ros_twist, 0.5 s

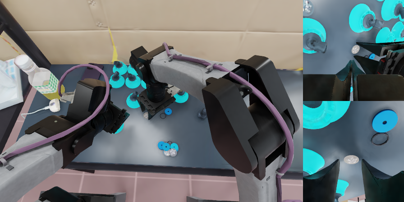R 306 43 16, -2 0 -100, -77 -64 1, 36. L 270 113 81, 61 -11 -79, 64 -52 56, 0. Camera 71 8 578, 45 4 -89, 4 -100 -2

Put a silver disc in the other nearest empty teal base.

right_twist: {linear: {x: 0.001, y: 0.000, z: -0.001}, angular: {x: 0.00, y: 0.00, z: 0.00}}
right_gripper: {position: 0.036}
left_twist: {linear: {x: 0.001, y: 0.000, z: 0.001}, angular: {x: 0.00, y: 0.00, z: 0.00}}
left_gripper: {position: 0.000}
